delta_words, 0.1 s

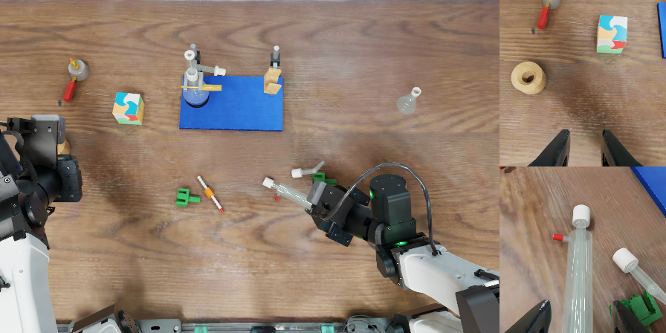R 135 855 220, -63 62 47, 44 -22 87, 40. L -301 710 251, -1 77 64, 100 1 1, 22. Camera 906, 1 95 32, 100 -1 0

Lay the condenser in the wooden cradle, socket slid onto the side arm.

R left 2 down 10 away 1 tipnear 1 open 1 L right 0 tipaway 0 close 1
